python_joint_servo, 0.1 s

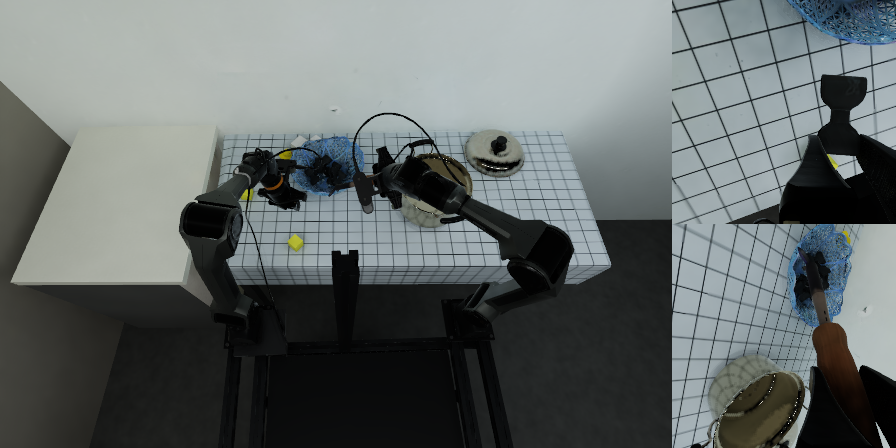R joints 48 85 -73 -23 52 -49, 297 -63 283, 56 19 -81, 77 26 59, 30. L joints -13 103 -67 -13 53 10, 331 182 108, 5 -23 -97, -27 -94 21, 33. Camera -197 43 1008, 46 1 -89, -3 -100 -2
right.servo_j([0.837, 1.482, -1.274, -0.399, 0.907, -0.861])
right.gripper.move(0.030)
left.servo_j([-0.219, 1.798, -1.162, -0.234, 0.924, 0.182])
left.gripper.move(0.033)

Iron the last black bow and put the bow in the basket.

right.servo_j([0.823, 1.562, -1.360, -0.366, 0.876, -0.915])
right.gripper.move(0.000)
left.servo_j([-0.268, 1.827, -1.231, -0.272, 0.981, 0.246])
left.gripper.move(0.000)
